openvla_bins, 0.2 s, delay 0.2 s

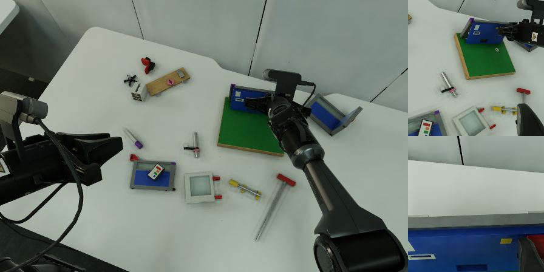R 194 -99 727, 12 -34 93, 98 16 -7, 16. L -147 10 402, 62 -27 73, 78 20 -59, 24. Camera 733, 0 -40 -92

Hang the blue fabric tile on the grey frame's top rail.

128 128 128 133 129 126 0 128 128 128 128 128 128 61
